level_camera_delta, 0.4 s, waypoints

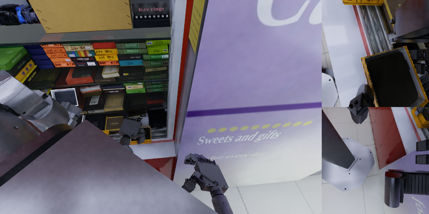R 127 712 201, -50 86 -12, -46 -38 -80, 121, tips -60 -29 152, -101 -167 146, -76 -187 143, -6 -90 63. L -146 814 484, 8 99 -12, -31 14 94, 91, tips -58 64 140, -85 175 130, -53 183 130, -11 105 33. Base. Head 34 49. Camera 879, 0 75 66, 100 0 0

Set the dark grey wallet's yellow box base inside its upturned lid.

R500500501500501501503t500499500i501501500m500500500r500500500 L502504500503500503494t499499500i500499500m500500500r500500500 E499500
